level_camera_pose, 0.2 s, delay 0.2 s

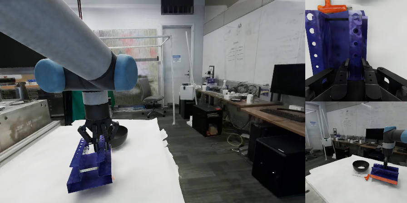R -185 254 471, 0 100 0, 96 0 27, 20. Camera 367, -1 21 98, 100 4 0
R454563368500600500596500527020

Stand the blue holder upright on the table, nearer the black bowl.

R460571367500600500596500527000
